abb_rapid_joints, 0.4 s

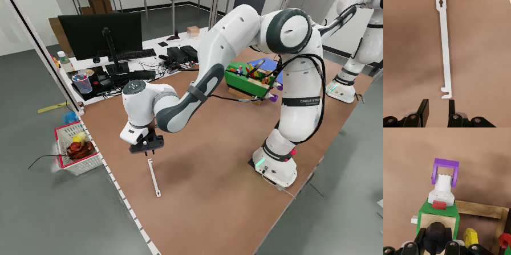R joints 15 17 40 -116 -14 129 -139, 352 -49 176, 0 0 -100, -39 92 0, 28. L joints 9 29 46 -115 -28 132 -86, 365 1004 111, 0 0 -100, 38 93 0, 28. Camera -50 1170 752, 47 -48 -74, -66 -75 7
T_ROB_R: MoveAbsJ [15.3,17.0,39.9,-116.3,-14.4,129.4,-139.3], vmax, fine, tool0;
T_ROB_R: g_MoveTo 27.6;
T_ROB_L: MoveAbsJ [8.5,28.6,45.8,-114.6,-28.2,131.7,-86.1], vmax, fine, tool0;
T_ROB_L: g_MoveTo 27.9;

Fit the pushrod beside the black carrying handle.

T_ROB_R: g_MoveTo 0.3;
T_ROB_L: MoveAbsJ [10.5,29.9,45.7,-114.4,-29.7,132.2,-86.0], vmax, fine, tool0;
T_ROB_L: g_MoveTo 28.2;
